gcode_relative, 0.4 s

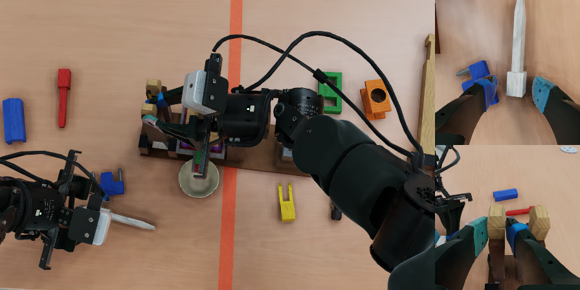R 315 97 155, 10 97 -22, 100 -10 1, 14. L 205 182 18, 12 -55 -83, -93 23 -28, 33. Camera 44 4 914, 29 1 -96, 3 -100 0

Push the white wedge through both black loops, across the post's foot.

T1 G91 G1 X0.0 Y0.4 Z0.0 A0.0 B-0.2 C0.0 S0.0
T2 G91 G1 X0.1 Y0.8 Z0.4 A-0.1 B0.4 C0.3 S23.4
